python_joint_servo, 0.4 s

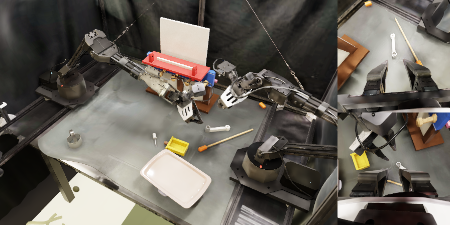R joints -17 -55 51 -1 58 0, 65 -266 214, 18 54 -82, 96 -29 2, 18. L joints -1 42 -25 39 43 -60, 80 -180 88, 41 -56 -72, -80 -60 1, 39. Camera -682 -461 855, 64 36 -68, 49 -87 0
right.servo_j([-0.295, -0.955, 0.898, -0.017, 1.012, 0.006])
right.gripper.move(0.018)
left.servo_j([-0.017, 0.729, -0.437, 0.676, 0.748, -1.051])
left.gripper.move(0.039)

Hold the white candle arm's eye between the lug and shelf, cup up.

right.gripper.move(0.020)
left.servo_j([-0.006, 0.835, -0.500, 0.768, 0.712, -1.143])
left.gripper.move(0.040)
